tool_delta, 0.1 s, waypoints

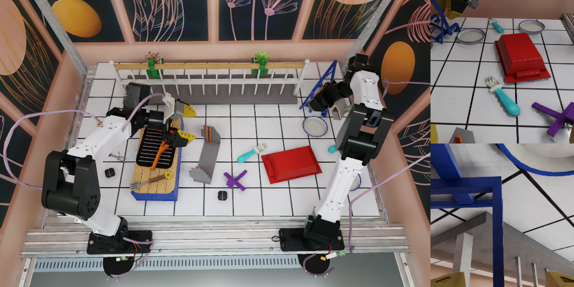R 370 850 654, -43 85 31, -61 -2 -79, 47. L -74 735 469, 96 29 1, 2 -1 -100, 74. Camera 945, 0 88 48, 100 0 0

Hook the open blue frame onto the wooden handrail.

R502497512501501499500 L500500500500500499501
